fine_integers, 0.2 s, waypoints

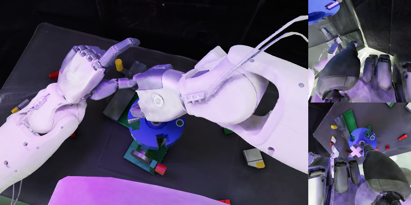R 403 48 286, 43 15 -89, 16 -98 -8, 42, tips -48 -68 201, -45 -119 202, -21 -75 99, -2 -79 92, 15 -87 82. L 469 114 329, 64 -76 -13, 39 18 90, 68, tips -56 59 200, -55 140 201, -20 75 102, 0 77 96, 19 83 84. Camera 187 3 796, 38 9 -92, 24 -97 0
40323,4847,28647,-29358,-2130,-6879,4157,-4754,-6820,20100,-4510,-11915,20167,-2098,-7528,9893,-216,-7883,9249,1477,-8698,8161,46860,11392,32946,14378,9089,2087,6796,-5619,5945,20049,-5546,13957,20097,-1969,7471,10203,41,7656,9561,1873,8310,8443

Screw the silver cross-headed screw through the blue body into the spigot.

40280,4846,27958,-29409,-2245,-6960,0,-4752,-6819,20099,-4509,-11913,20167,-2098,-7528,9893,-215,-7882,9250,1471,-8706,8155,46899,11463,33066,14347,9100,2093,6999,-5610,5968,20050,-5529,13923,20099,-1975,7479,10193,32,7669,9546,1873,8310,8443
